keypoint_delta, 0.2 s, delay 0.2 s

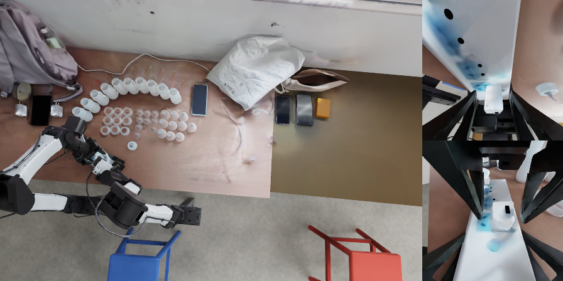R -498 1092 75, -72 46 53, 60 1 80, 81. L -514 1060 102, 25 93 -26, 70 1 71, 56. Camera 1115, 0 99 17, 100 0 0

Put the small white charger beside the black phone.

R514518492519512516492510480 L503500497474498470534499529
